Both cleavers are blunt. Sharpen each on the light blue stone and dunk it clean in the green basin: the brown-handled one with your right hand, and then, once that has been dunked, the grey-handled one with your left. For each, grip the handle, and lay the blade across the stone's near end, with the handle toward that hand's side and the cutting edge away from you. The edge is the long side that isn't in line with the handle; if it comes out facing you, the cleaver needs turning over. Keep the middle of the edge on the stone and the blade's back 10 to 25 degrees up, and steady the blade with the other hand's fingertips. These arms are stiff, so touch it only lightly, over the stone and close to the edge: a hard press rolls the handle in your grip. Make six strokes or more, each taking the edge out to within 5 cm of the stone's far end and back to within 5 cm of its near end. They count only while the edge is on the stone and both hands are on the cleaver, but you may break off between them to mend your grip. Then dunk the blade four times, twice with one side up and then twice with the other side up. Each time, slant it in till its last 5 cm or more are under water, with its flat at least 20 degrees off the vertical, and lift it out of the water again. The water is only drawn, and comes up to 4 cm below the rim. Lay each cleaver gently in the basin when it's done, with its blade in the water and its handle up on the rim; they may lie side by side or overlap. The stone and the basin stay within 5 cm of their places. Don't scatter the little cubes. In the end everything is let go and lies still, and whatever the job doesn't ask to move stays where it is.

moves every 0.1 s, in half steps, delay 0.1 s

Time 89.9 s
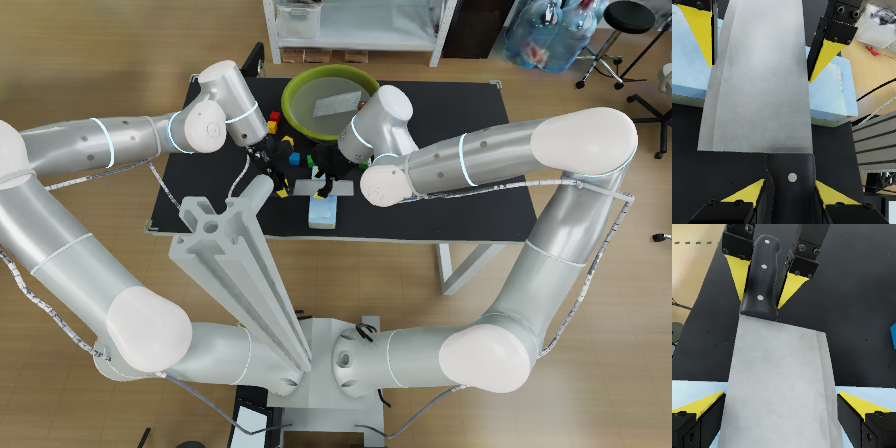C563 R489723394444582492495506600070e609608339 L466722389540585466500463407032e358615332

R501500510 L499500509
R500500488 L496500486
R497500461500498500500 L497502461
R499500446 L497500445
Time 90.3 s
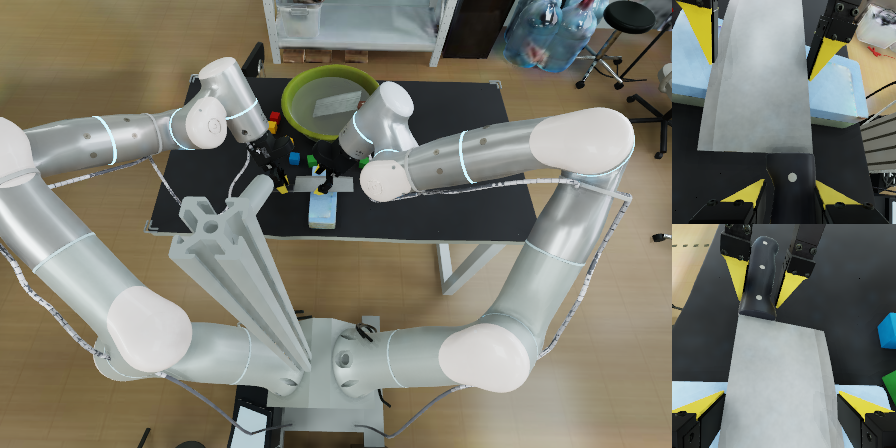C563 R489723396443582493496506600070e610609340 L466722391540585467500464407032e359616333

R500500437 L498500436
R498500436 L496500435
R498500436 L496500435
R498500436 L495500437
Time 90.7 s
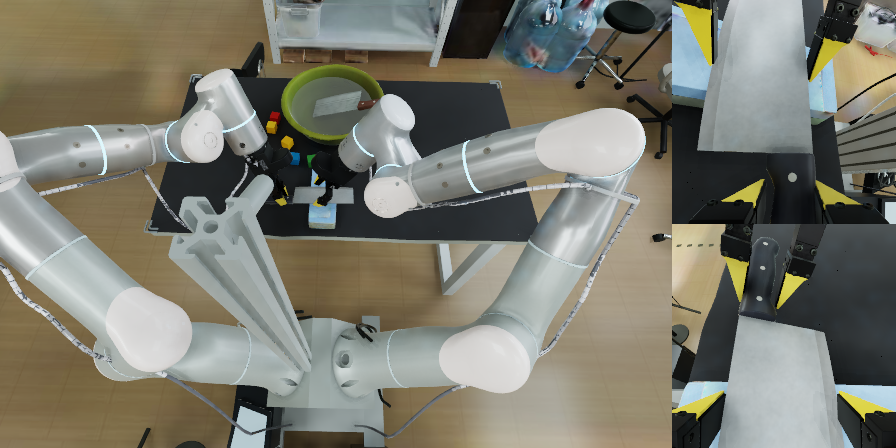C563 R489723386443582492496506600070e610606337 L466722380540585467500464407032e356613328

R500500437 L496500435
R500502437 L496500435
R500502437 L496500435
R500502437 L498500436
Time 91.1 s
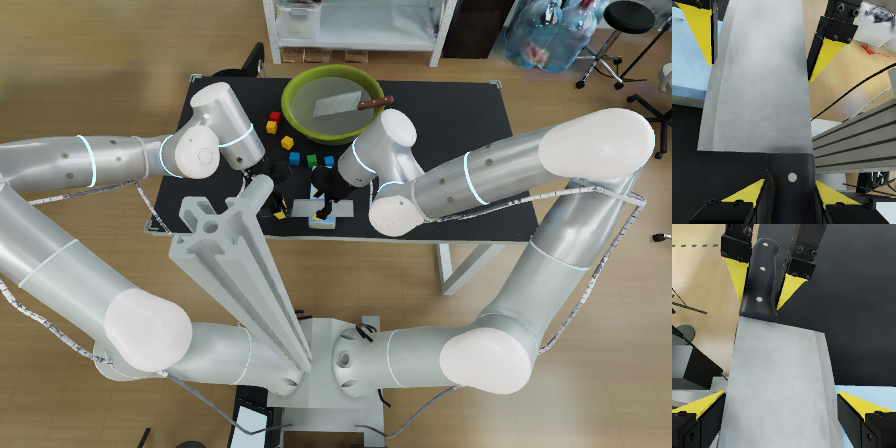C563 R488723373443582492496506600070e608601333 L465722368540585467500464407032e353610322

R498502448 L500500449
R498502460 L500500461
R497500489 L503500490
R497500512 L504500514
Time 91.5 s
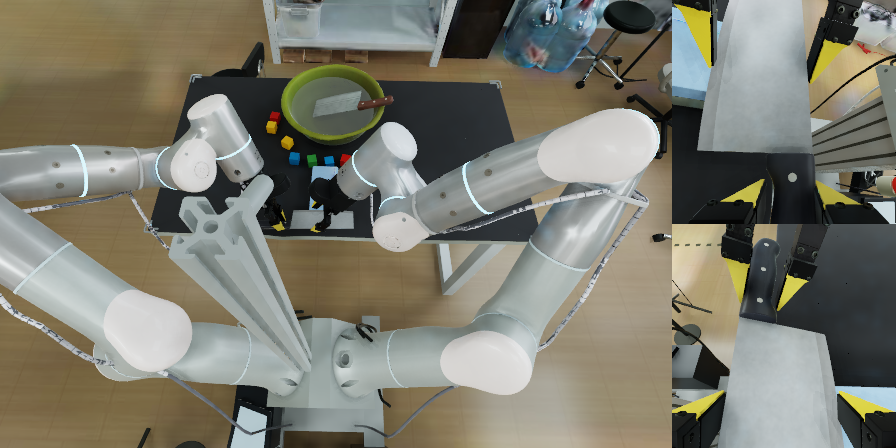C563 R488723365443582492496506600070e605597330 L465722359540585466500463407032e352608318

R497500540499502502500 L504498541
R497498556 L504498556
R499500564 L506498564
R499500564 L506500564
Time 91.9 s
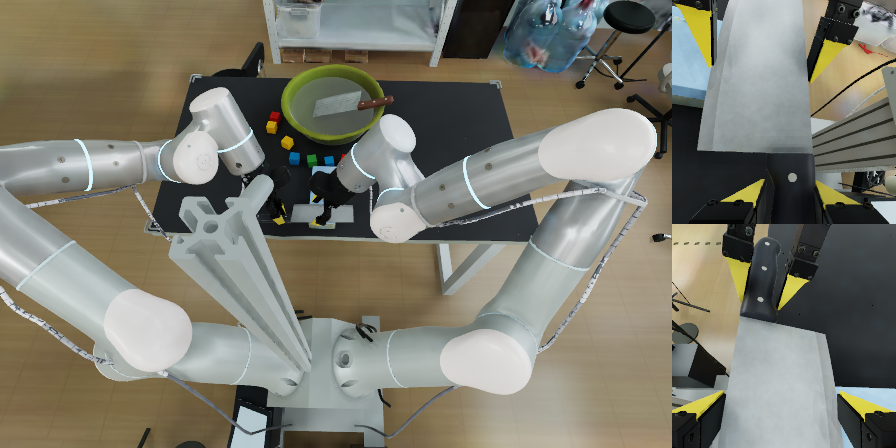C563 R488723372444582492495506600070e607600332 L465722366540585466500463407032e353609321

R499500562 L506500564
R499500562 L506500564
R498500563 L506498564
R498500563 L506498564
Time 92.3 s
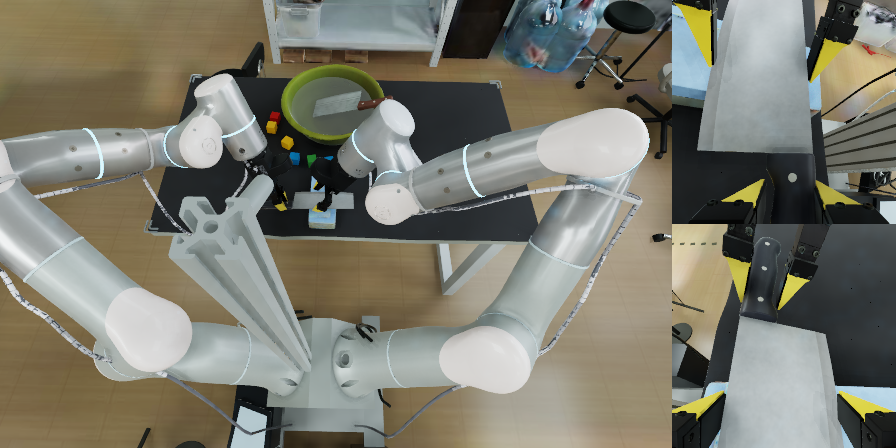C563 R489723383443582492495506600070e609604336 L466722377540585466500463407032e355612327

R498500563 L506498564
R498500563 L506500564
R499500553 L504500553
R501500542502502501500 L502500540
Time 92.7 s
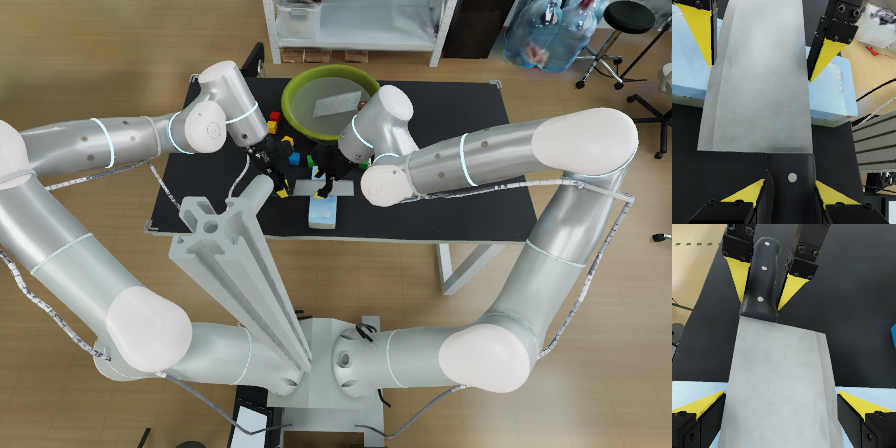C563 R489723394443582492495506600070e610608339 L466722388540585466500463407032e358615332

R501500510 L498500511498500499490
R502502485 L497500485
R501504459499498497500 L496500459
R499502446 L497500445
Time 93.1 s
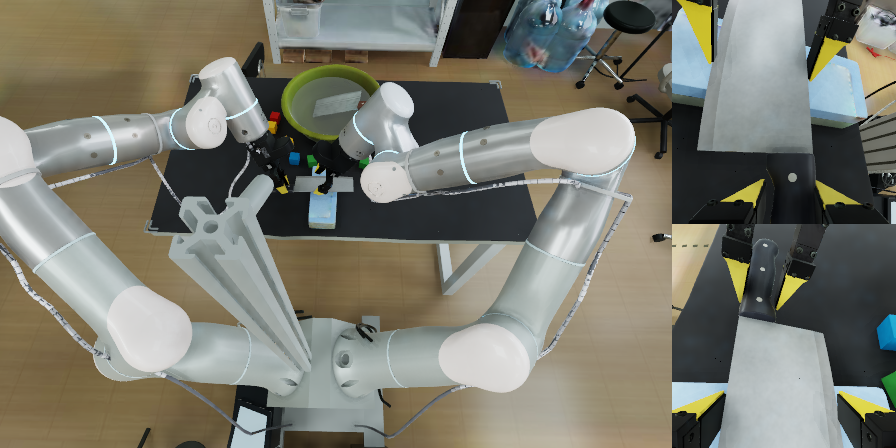C563 R489723395443582493496506600070e610609339 L466722390541585466500463407032e358616333

R499502439 L496500440
R500502437 L495500437
R500500437 L496500435
R500500437 L496500435
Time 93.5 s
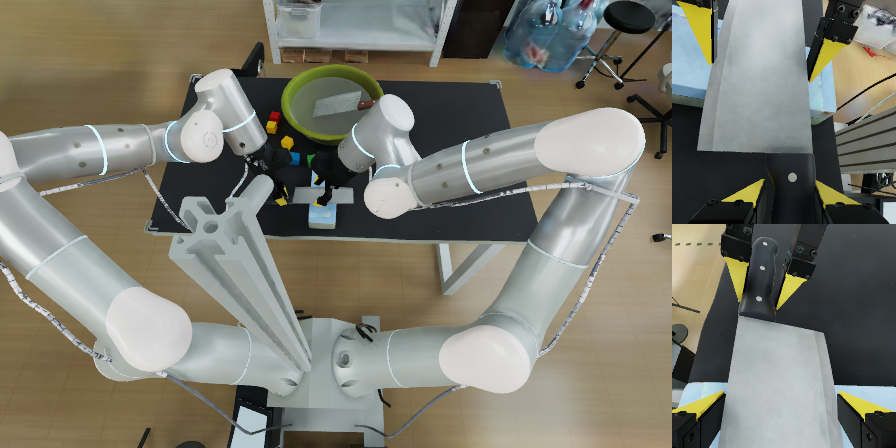C563 R489723386443582493496506600070e609605337 L466722380541585466500463407032e356613328

R500502437 L497500438
R500502437 L495500437
R500502437 L498500436
R500500437 L498500436
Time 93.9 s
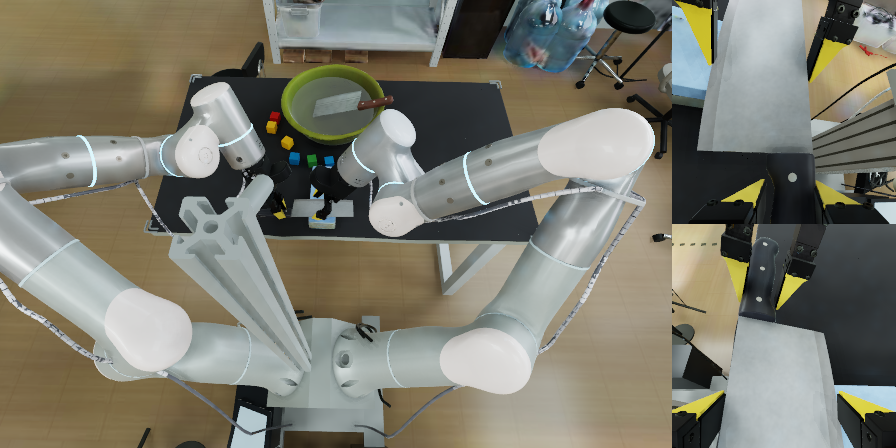C563 R488723375443582493496506600070e608601333 L465722369541585466500463407032e353610323

R498500448 L498500448
R498502460 L500498461
R499500478 L500500479
R501502491 L501500491
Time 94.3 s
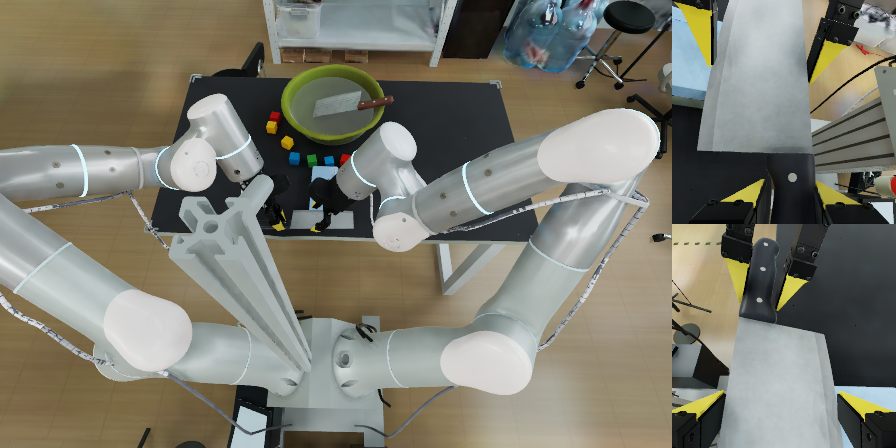C563 R488723365444582493496506600070e605597330 L465722359541585466500463407032e352608318

hold
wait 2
R498500511499500502500 L503500511
R499500522 L505498524499500502490
R498500543 L504498544
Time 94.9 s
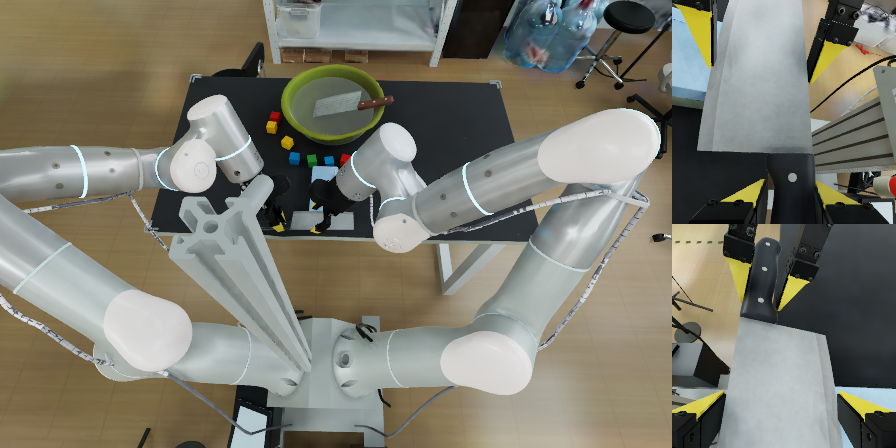C563 R488723364444582492495506600070e605597329 L465722359541585466500463407032e352608318

R497500556 L506498557501502503490
R499500562 L505500563
R498500563 L506500564
R498500563 L507500562
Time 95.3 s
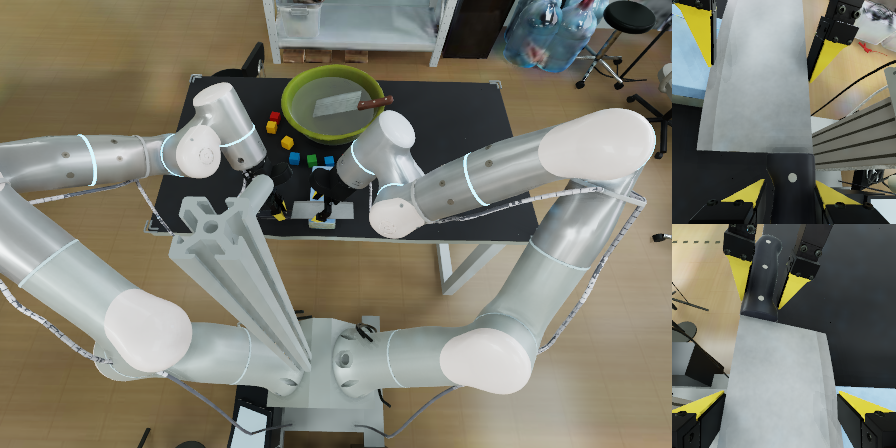C563 R488723374444582492494506600070e608601333 L465722369539585465500462407032e354610323

R498498563 L507500562
R498498563 L506500564
R498498563 L506498564
R498498563 L506500564
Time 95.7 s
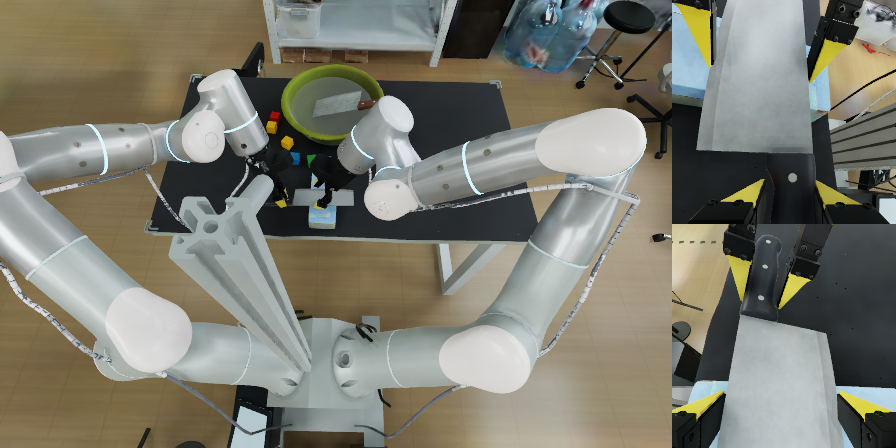C563 R489723386444582492494506600070e610606337 L466722380539585465500462407032e357613329

R498498563 L506500564
R499498553 L505500551
R501498542 L502500540
R500498512 L499500509
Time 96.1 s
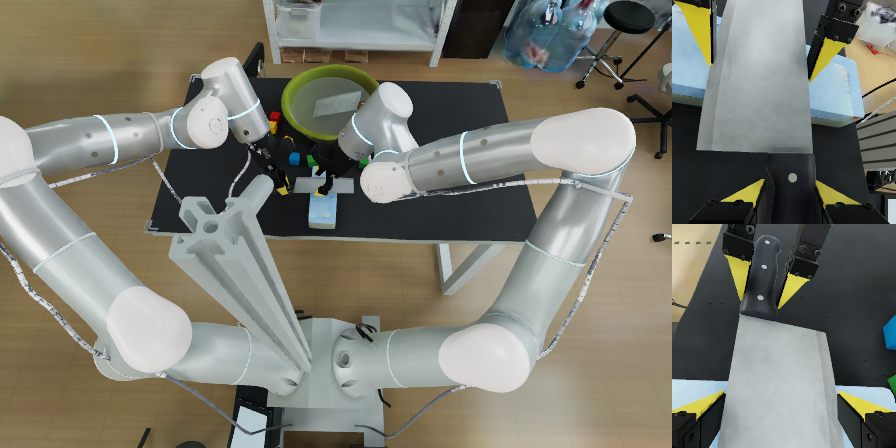C563 R489723396444582492495506600070e610609340 L466722390539585465500462407032e359616333

R500500488 L496500486500498500490
R497500461 L496500459
R499500446 L497500445
R498500436 L497500438
